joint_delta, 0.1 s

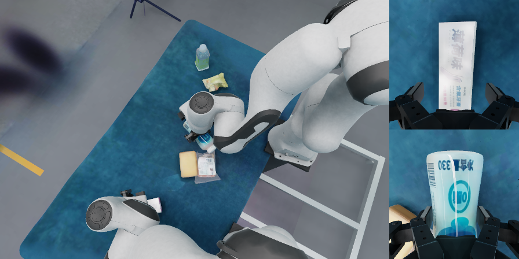R joints 10 0 15 -160 -1 160 6, 341 -86 71, 0 -1 -100, -42 -91 1, 60. L joints 1 5 6 -151 -1 155 101, 426 298 83, -1 0 -100, -65 76 1, 85. Camera 241 163 989, 13 -27 -95, -89 -45 0

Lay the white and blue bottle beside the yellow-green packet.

R502479502500519481485460 L501500499500500500500500
